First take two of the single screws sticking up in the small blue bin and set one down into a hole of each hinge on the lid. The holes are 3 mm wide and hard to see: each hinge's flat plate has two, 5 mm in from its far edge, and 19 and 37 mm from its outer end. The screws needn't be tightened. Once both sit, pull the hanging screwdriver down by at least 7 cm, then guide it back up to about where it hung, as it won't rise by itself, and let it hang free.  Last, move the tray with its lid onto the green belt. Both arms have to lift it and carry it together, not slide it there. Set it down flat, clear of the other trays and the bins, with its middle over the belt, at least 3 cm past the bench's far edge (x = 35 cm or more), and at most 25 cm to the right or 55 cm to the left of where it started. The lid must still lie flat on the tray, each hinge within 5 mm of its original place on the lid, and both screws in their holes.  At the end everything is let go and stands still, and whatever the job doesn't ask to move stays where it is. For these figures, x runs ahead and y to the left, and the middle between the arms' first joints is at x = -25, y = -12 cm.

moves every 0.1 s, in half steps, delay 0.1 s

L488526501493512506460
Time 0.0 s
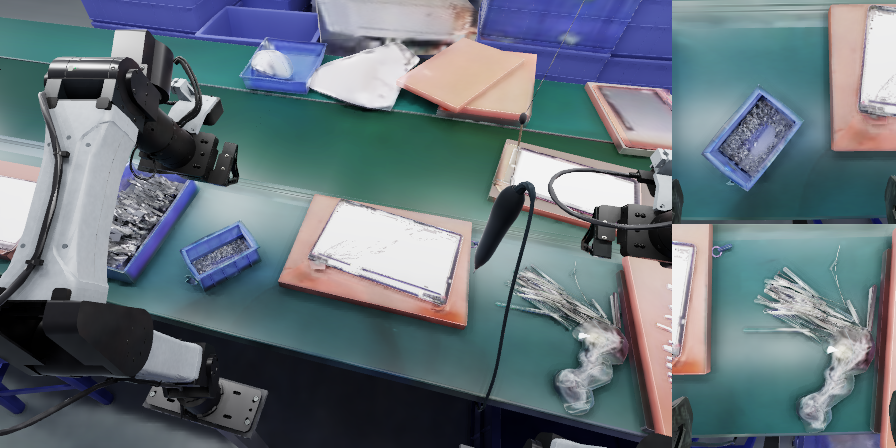C550 R600605326511589544597499477098 L443604365512587547597500475098

L476554502484524510460
L467576501477534514460
L466584504475542516460
L470584503477546516465
L469580501479548515484
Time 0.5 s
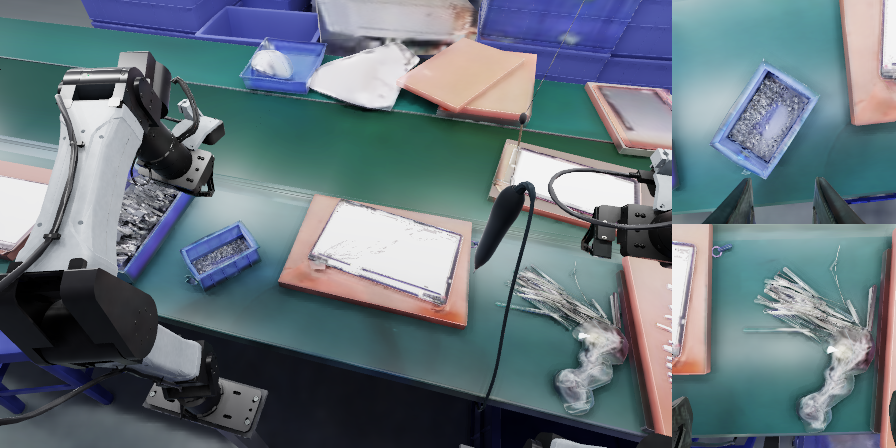C550 R600605326511589544597499477098 L436617364510594532591503460018

L468578503479548515500
L466578506479548515500
L463580507479548515500
L460582505479548517500
L460582503477546518500
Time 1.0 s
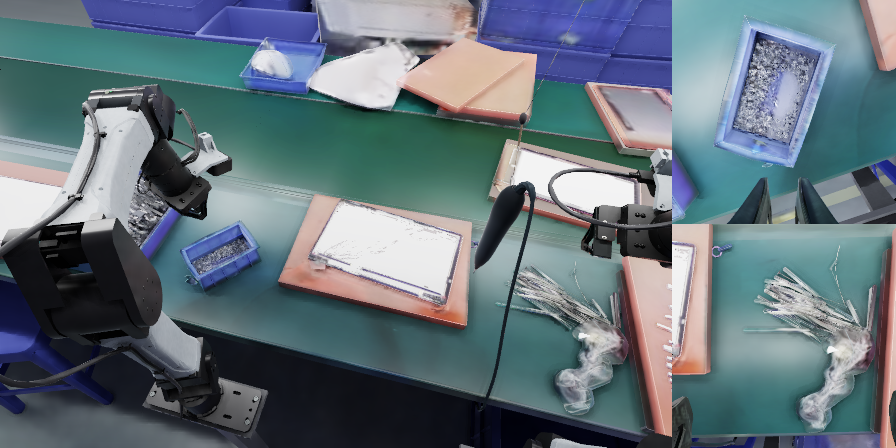C550 R600605326511589544597499477098 L431631365509598515579502438015

L461582501477546518500
L466582502481540515500
L469576499484532512500
L475562500488524511500
L482552500494516508500
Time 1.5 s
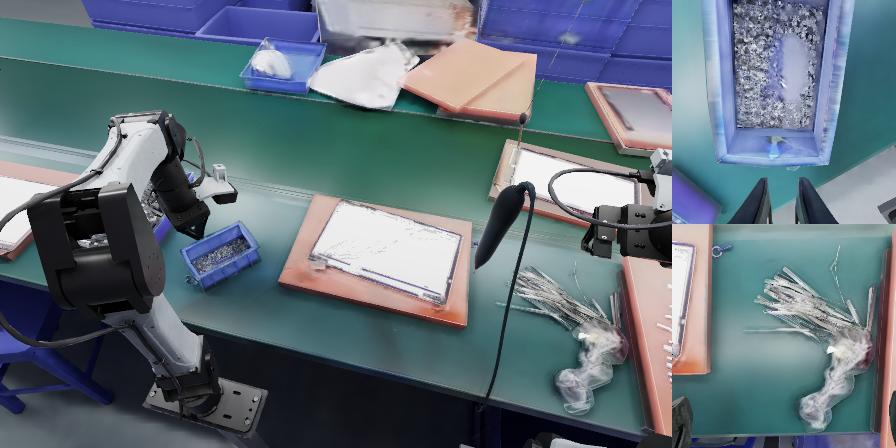C550 R600605326511589544597499477098 L425648365502600500561499420015

L487544499497508503500
L491540498
L493534497
L493530497
L495528495
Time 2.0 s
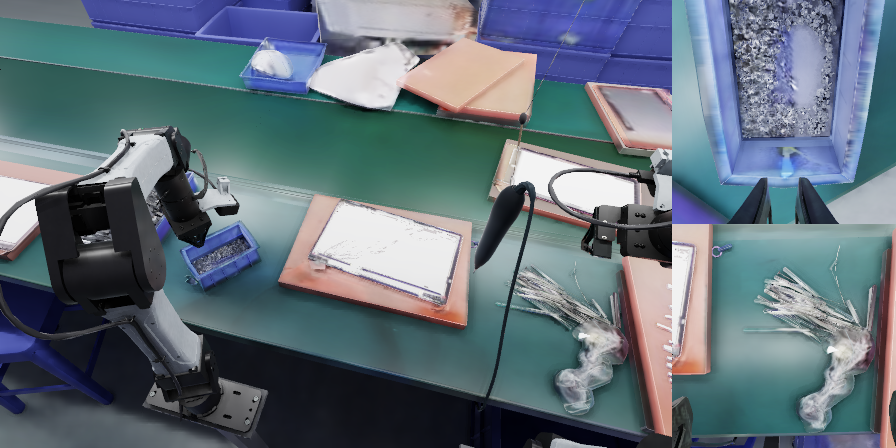C550 R600605326511589544597499477098 L424654366500600501558501418015

L495528495
L496528493
L496526493
L496520491
L496514493
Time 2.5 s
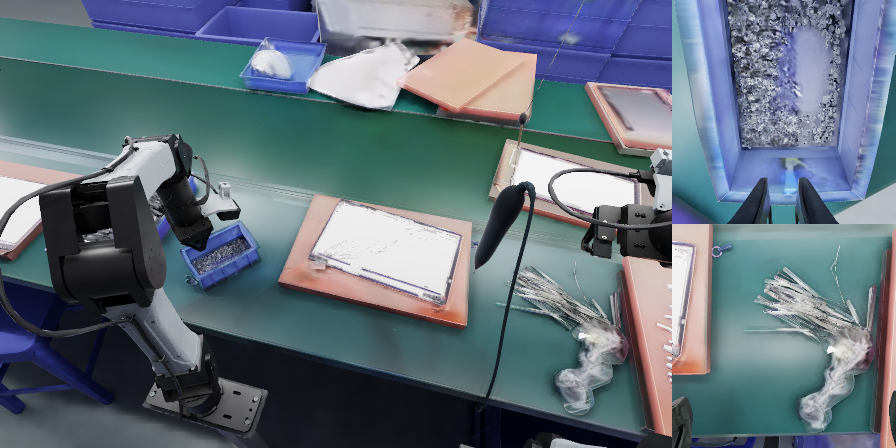C550 R600605326511589544597499477098 L423658366500600501558501418015

L496512491
L497510488494500499500
L497510488494500499500
L499510488494500499500
L499508488494500499500
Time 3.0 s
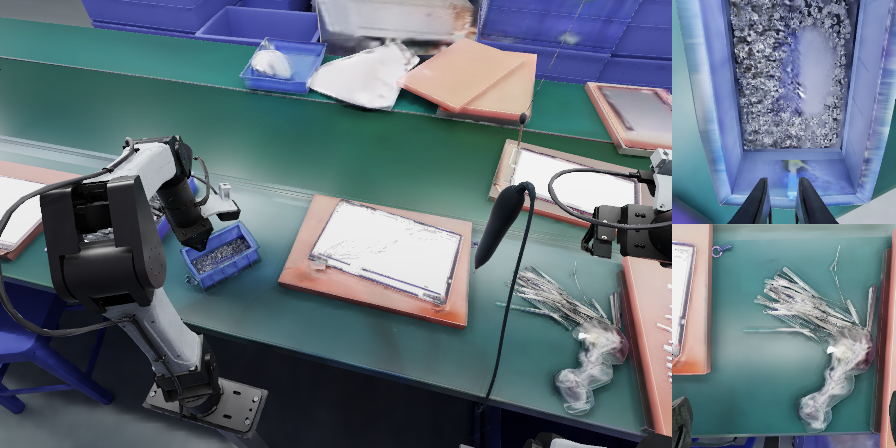C550 R600605326511589544597499477098 L423659366500600501558501418015

L500504492
L501502494
L501500494
L501500496
hold
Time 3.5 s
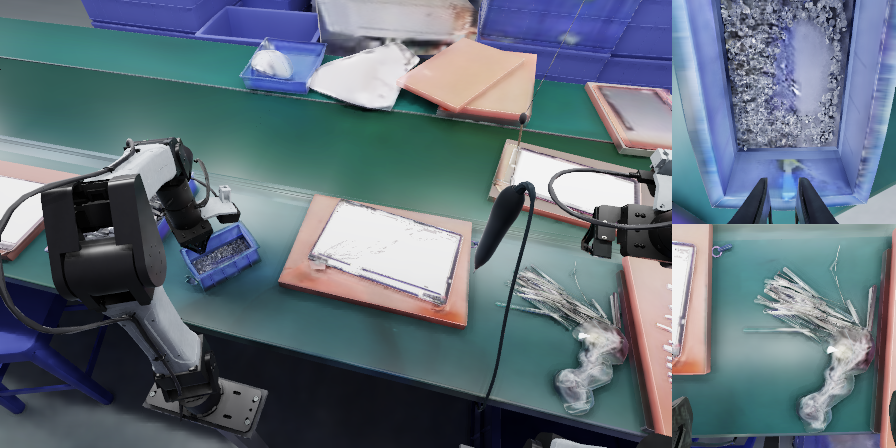C550 R600605326511589544597499477098 L423659365500600499558500418015

hold
hold
hold
L494510499
L489520498500502498500
L490538500
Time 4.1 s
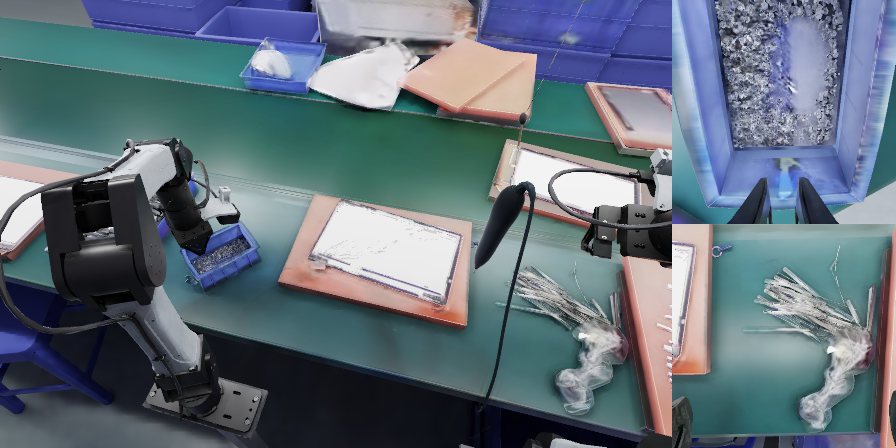C550 R600605326511589544597499477098 L422660364500600498558498418015

L493548506
L498538511
L500532516506502501500
L499526521508500500500
L498528517508500500500
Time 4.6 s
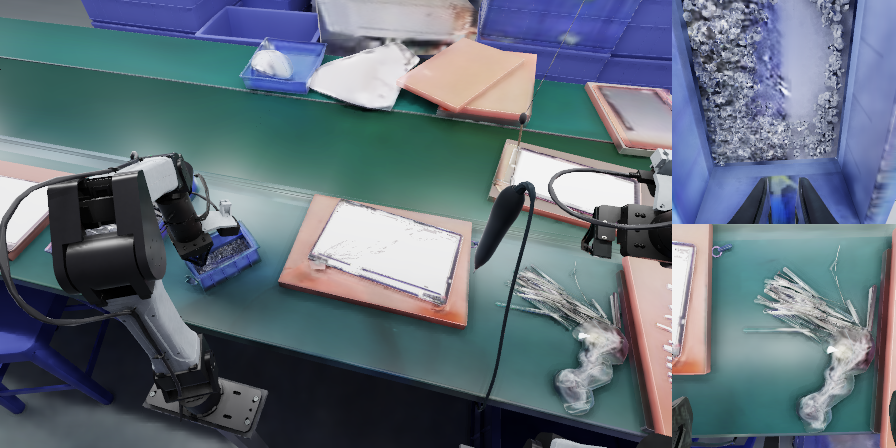C550 R600605326511589544597499477098 L422668363500600496557496418015

L499526515506500501500
L499520515506500501500
L500518516506500501500
L499518513506500501500
L501514512
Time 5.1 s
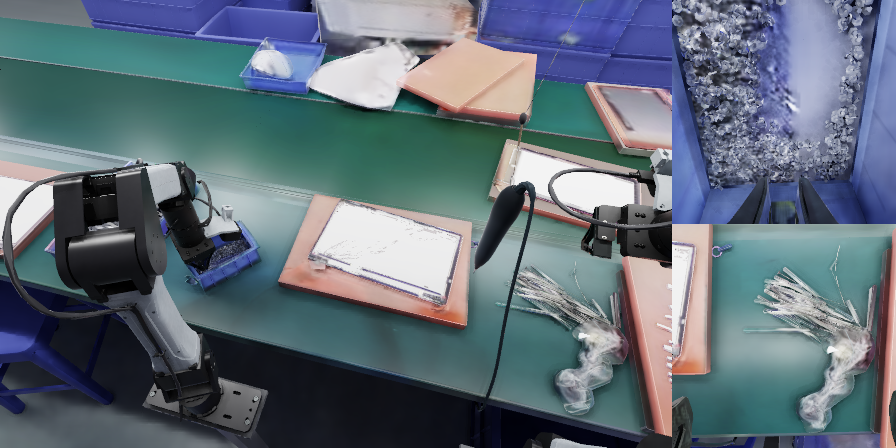C550 R600605326511589544597499477098 L422672363500600496557497418015

L500510510
L499510513
L500510510
L500510510
L500506508
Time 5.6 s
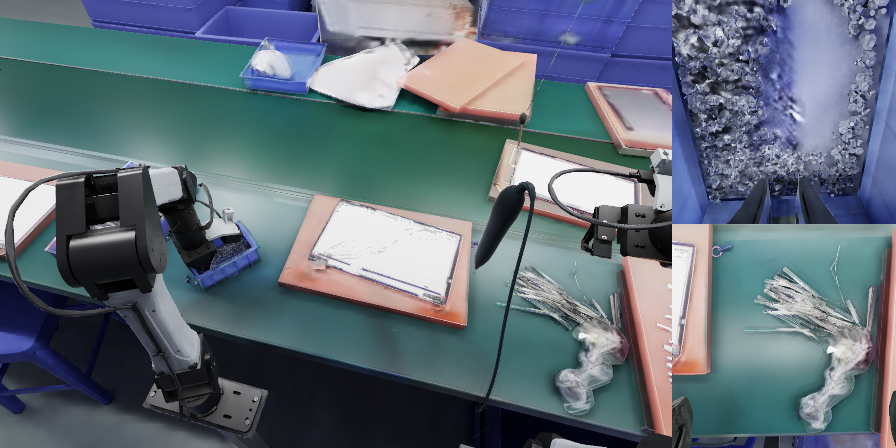C550 R600605326511589544597499477098 L422674364500600498557498418015

L499504506
L499502506
L501502506
L501502504
L501502504
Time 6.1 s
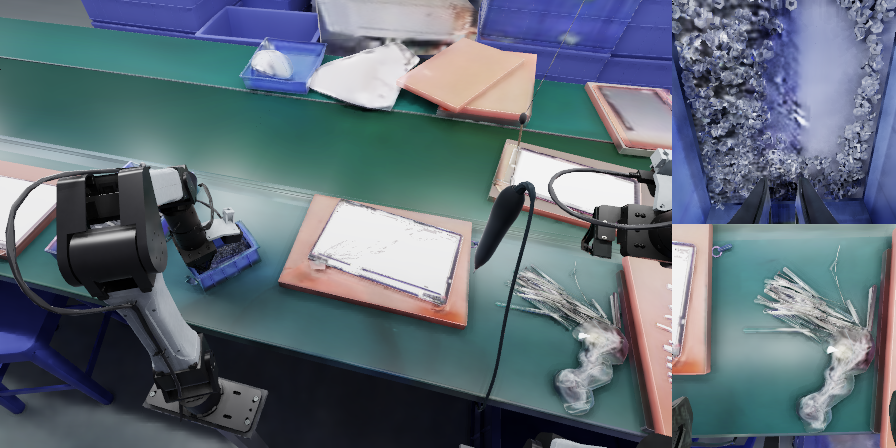C550 R600605326511589544597499477098 L421675364500600498557498418015

hold
hold
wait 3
L500502502
L499504504
L501506504
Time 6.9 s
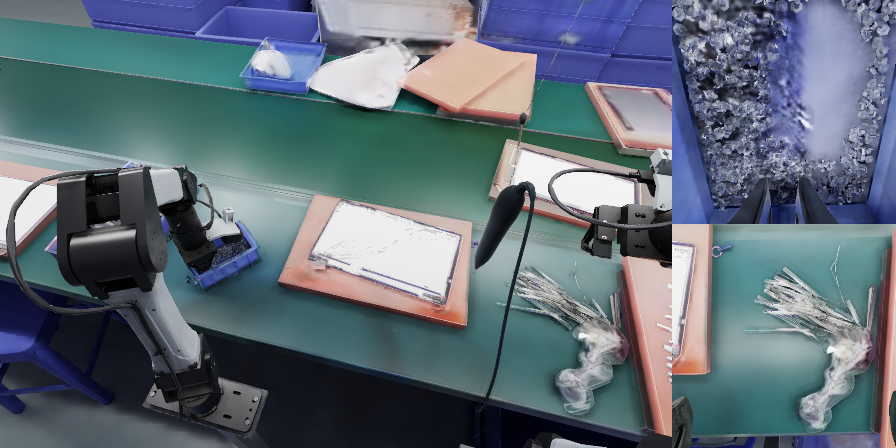C550 R600605326511589544597499477098 L421675365500600499557499418015

L500506502
L499504502
L498504500
hold
hold
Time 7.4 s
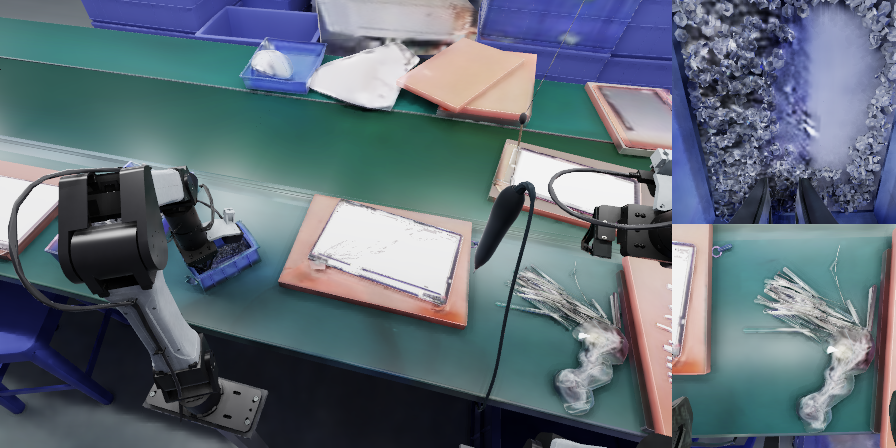C550 R600605326511589544597499477098 L421676365500600499557499418015

hold
hold
L500500498500500500485
L500500498500500500485
hold
hold
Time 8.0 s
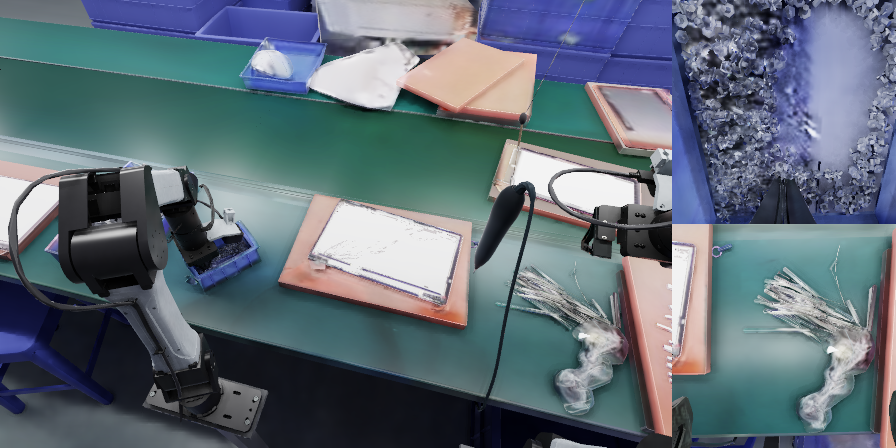C550 R600605326511589544597499477098 L421676365500600499557499418002

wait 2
L500494500
L500490502
L500454500
L500418500
L500386502
L499366506
L529388499502492501499
L558418493498484500499
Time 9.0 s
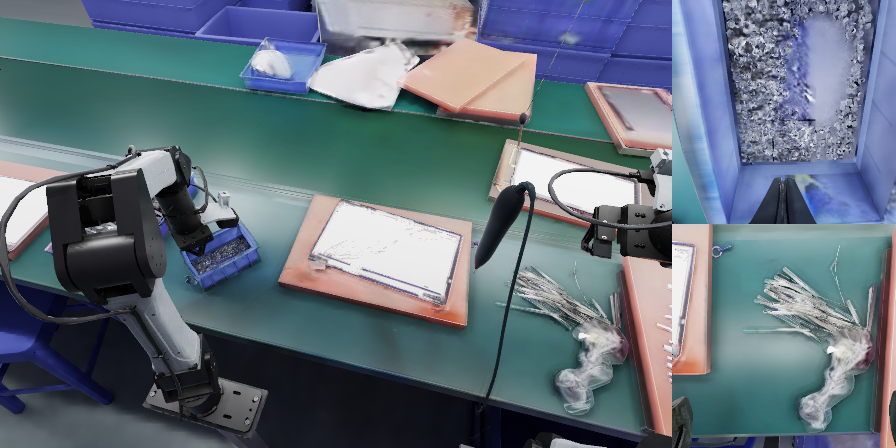C550 R600605326511589544597499477098 L421662367500600500557500418002

L563448487496482499499
L572466493498476499499
L575474503504470499499
L580476510506468501499
L587478512508466500499
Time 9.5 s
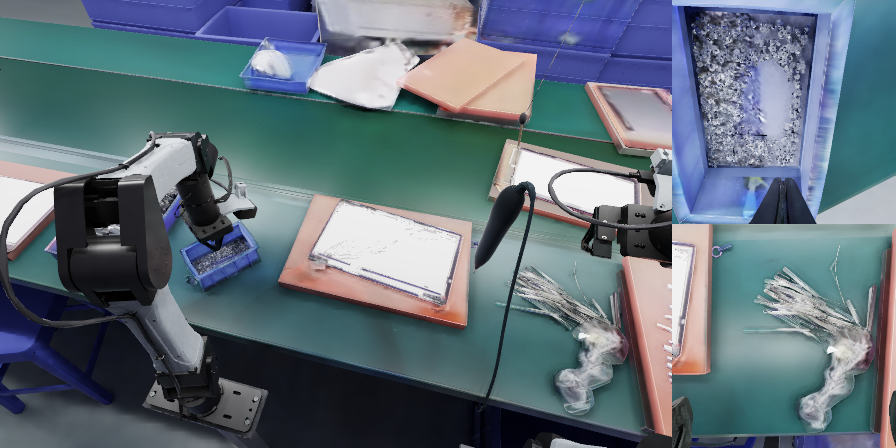C550 R600605326511589544597499477098 L436657365500600495565497424002

L587480512508462500499
L586482515508462500499
L588482518508462500499
L589486520508460498499
L587490521506460499499
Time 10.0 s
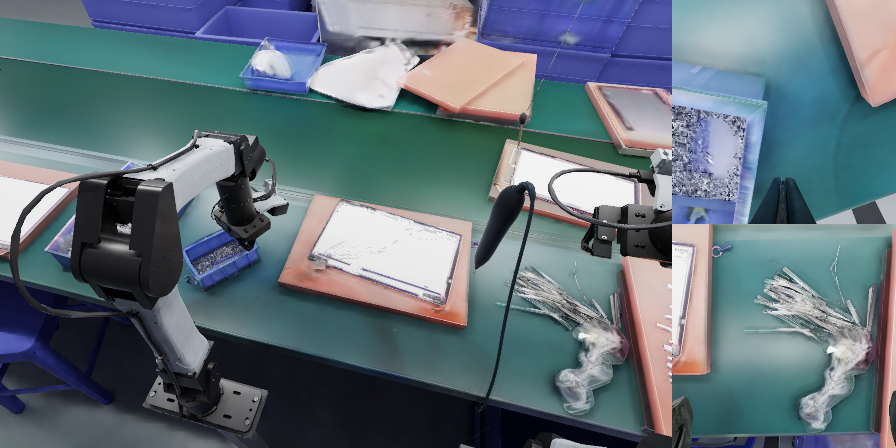C550 R600605326511589544597499477098 L454657365499600497576499435002

L588492518506460499499
L593492521508460498499
L591492520508462498499
L591500520507464496499
L583506522507468496499
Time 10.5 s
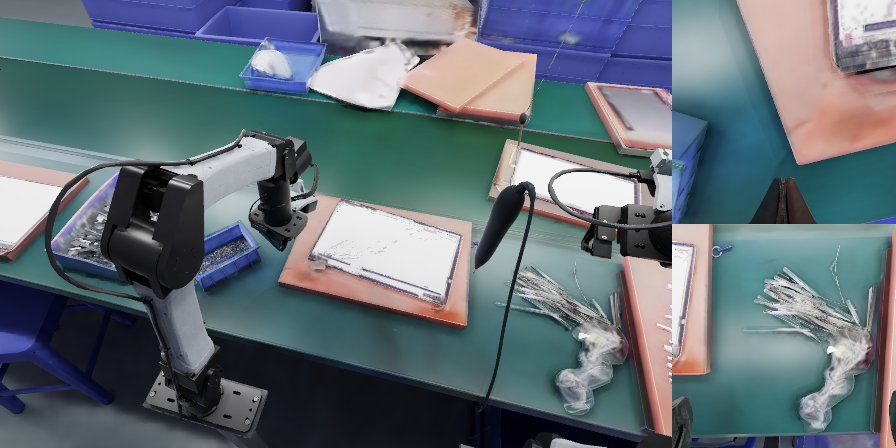C550 R600605326511589544597499477098 L470659366497600496587501450002

L577510521507474496499
L560504521507480496499
L550502521509484494499
L544502521509490494499
L541504519507492494499
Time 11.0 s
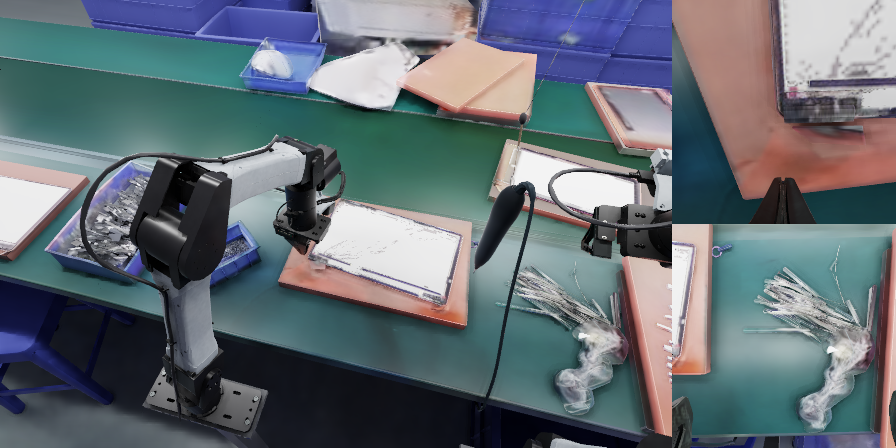C550 R600605326511589544597499477098 L480663366497600497591502459002

L541506517507496494499
L537502518507496494499
L535498518507498494499
L535498517507498494499
L535500517507498494499
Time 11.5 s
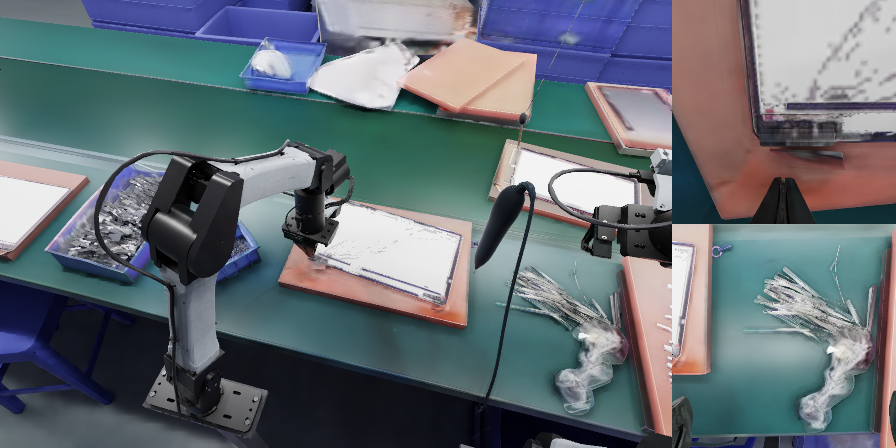C550 R600605326511589544597499477098 L483666367497600497592502460002

L534498515507498494499
L528496516505498495499
L524492515505498495499
L520490516507498496499
L520488514507498496499
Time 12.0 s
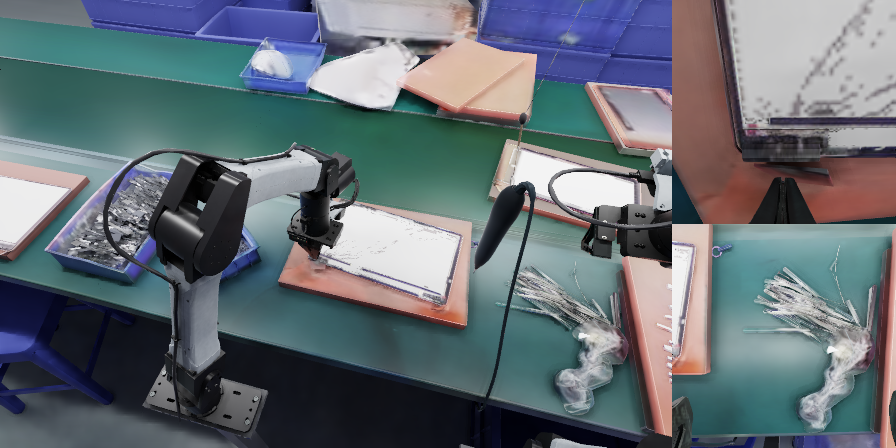C550 R600605326511589544597499477098 L485667367497600497592501461002

L518488514507500496499
L518488514505500495499
L513490513505500497499
L510494508
L504500501
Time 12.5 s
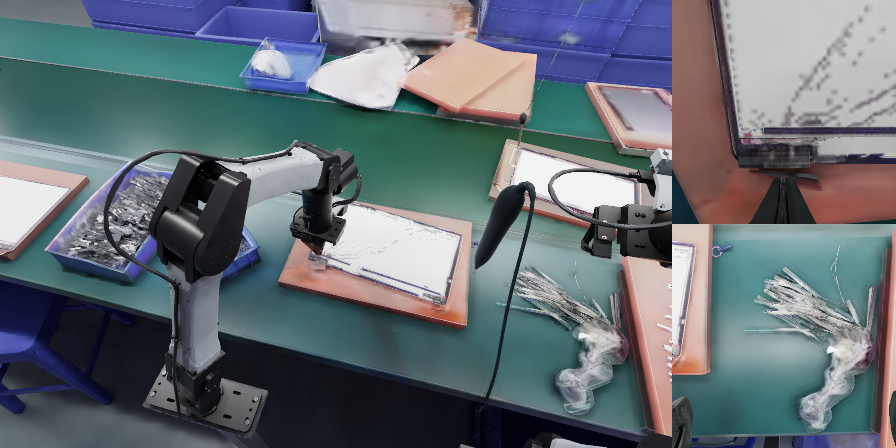C550 R600605326511589544597499477098 L487666369499600500592501461002

hold
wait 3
L502506501
L504512501
L506516501
L506512499
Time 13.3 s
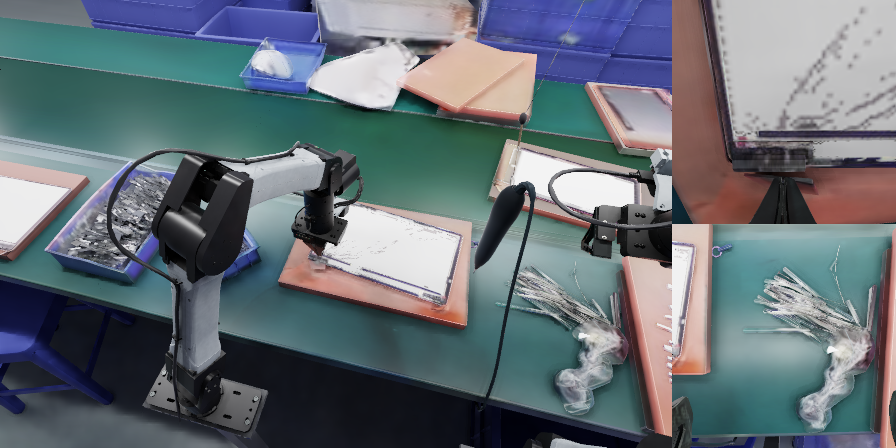C550 R600605326511589544597499477098 L488667368498600499592501461002

L503514497
L503516495
L501518494
L500522490
L497520488
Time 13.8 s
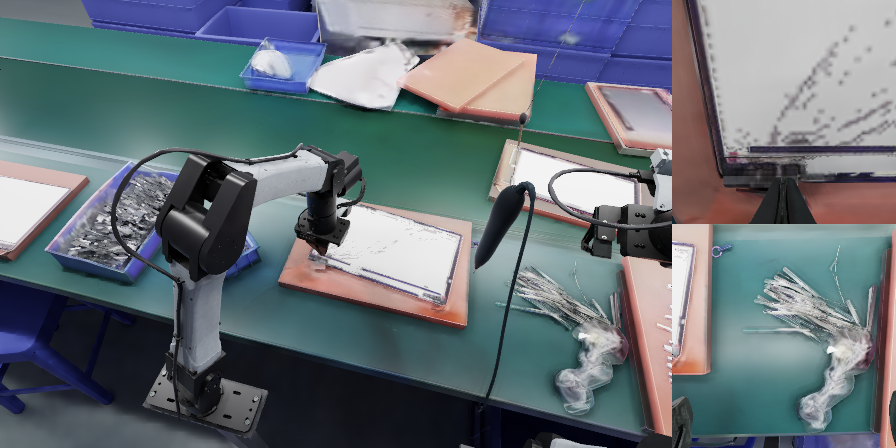C550 R600605326511589544597499477098 L489668369500600500592501461002

L495518489
L493514489
L493514489
L493512487
L493512487
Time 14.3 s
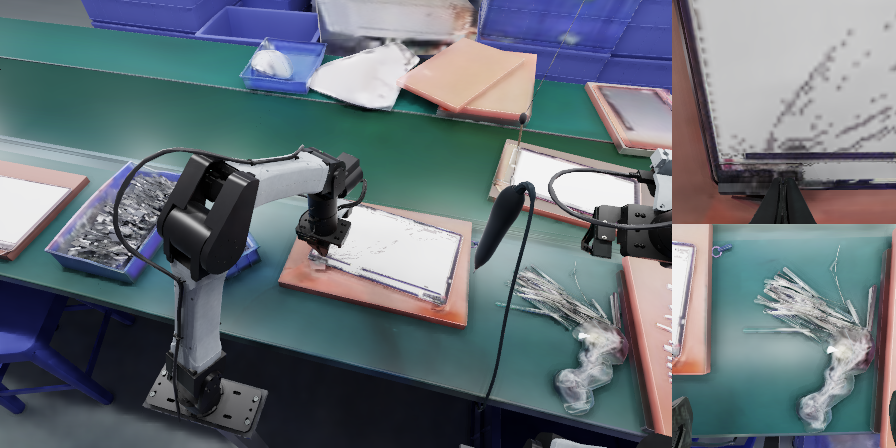C550 R600605326511589544597499477098 L490669369500600501592501461002

L493510489
L497504495
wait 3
L502504500
L502506500
L502506500
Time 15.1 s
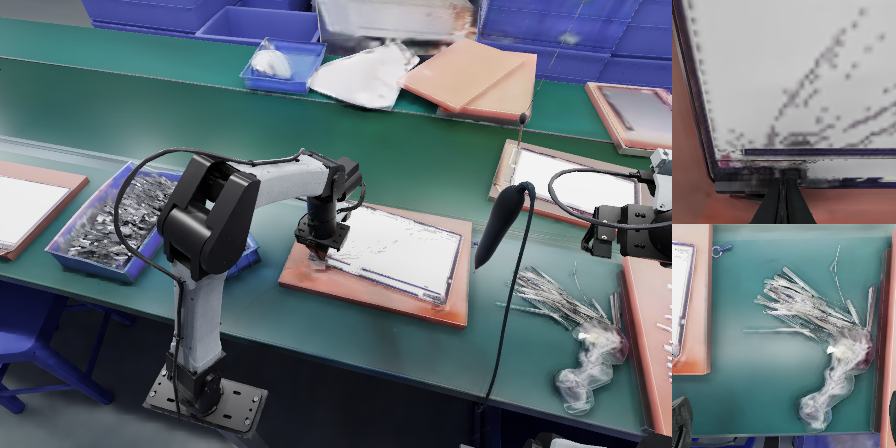C550 R600605326511589544597499477098 L489670368499600499592501461002

L502508500
L500508500
L500508500
L500508502
L500508502
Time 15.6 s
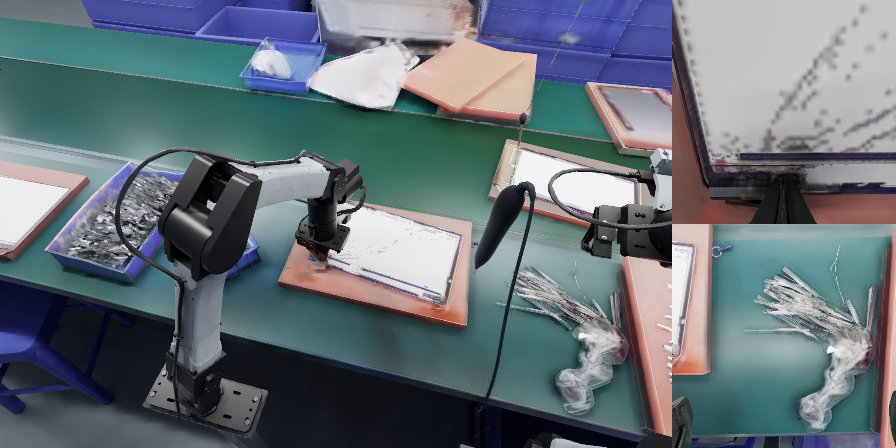C550 R600605326511589544597499477098 L489672368498600499592501461002

L500506502
L500504500
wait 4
L500504500
hold
L500506500
L500506500
L500506500
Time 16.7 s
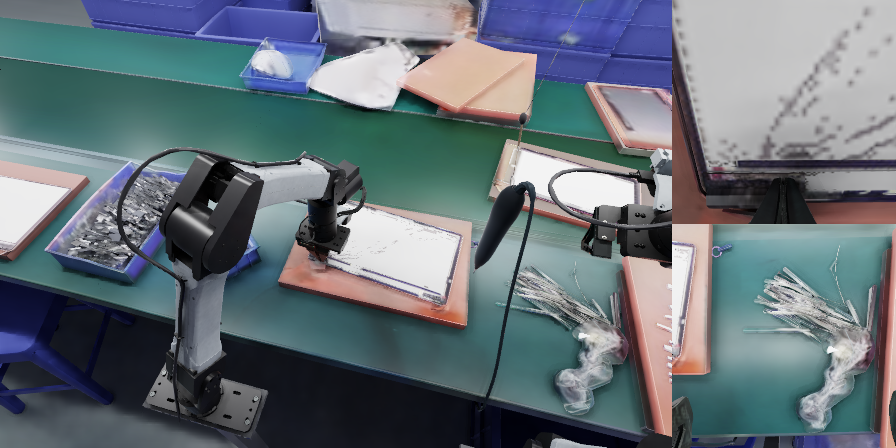C550 R600605326511589544597499477098 L489672368499600499592501461002

L500506500
L500506500
L500504500
L500504500
L500504500
L500504500
L500504500
L500504500
L500504500
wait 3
L500502500500500500514
L500500500500500500508
L500496500500500500505
L506494499
L504478499497500497506
L504464499497500497506
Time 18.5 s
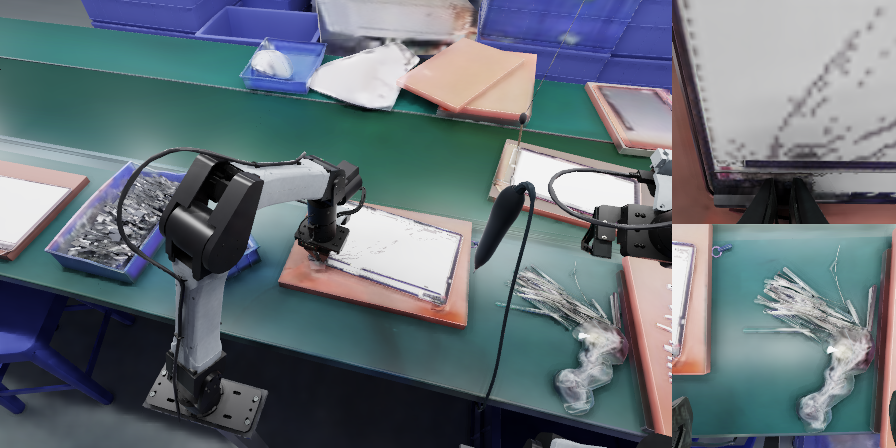C550 R600605326511589544597499477098 L488673368497600500592503461011

L493428497497504497500
L484392502499506496500
L454392505501516496500
L425404503503526495500
L407422499503530497500
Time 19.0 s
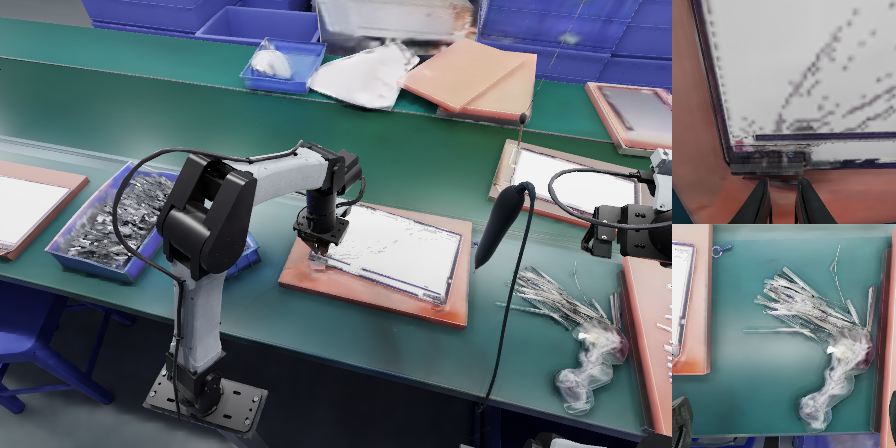C550 R600605326511589544597499477098 L487665369498600498591501458014

L402440494501534498500
L406452493501538498500
L406456495501538498500
L407454497503540497500
L409452497505540497500
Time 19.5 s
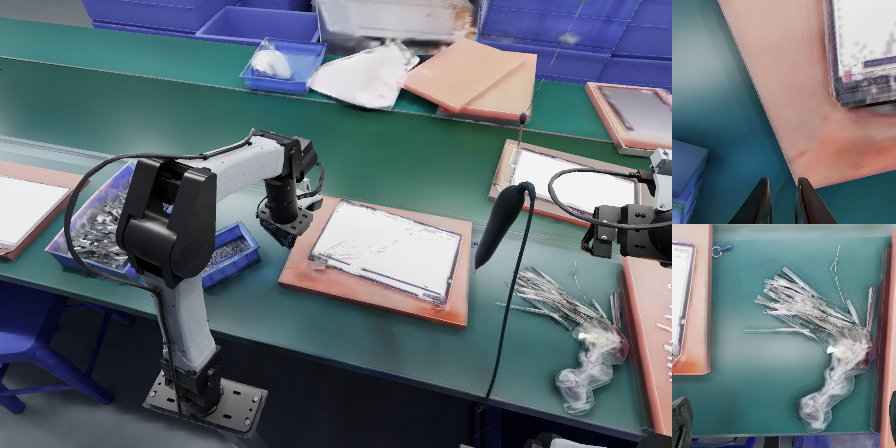C550 R600605326511589544597499477098 L468661370498600497583500444014

L411452496505540497500
L411454496505542497500
L409456497505542497500
L410458494505542497500
L412468492506538499500
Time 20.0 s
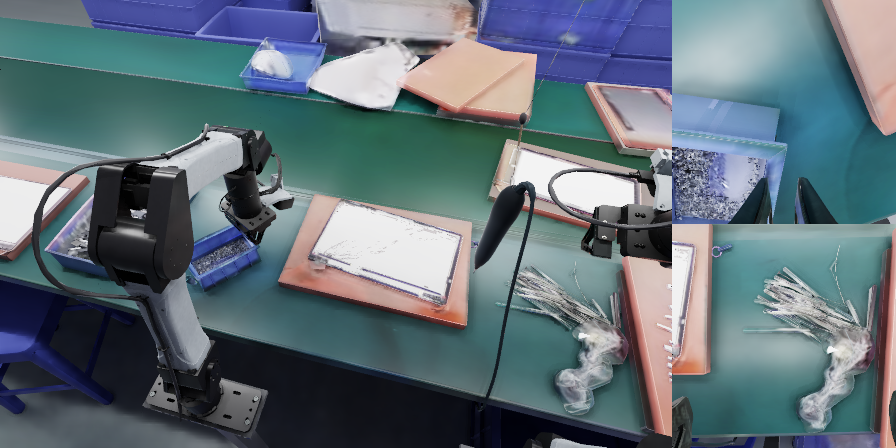C550 R600605326511589544597499477098 L448658371499600497570498428014

L418474492506534499500
L428478492506528499500
L449474500508522498500
L459478501510516500500
L466482502508512500500
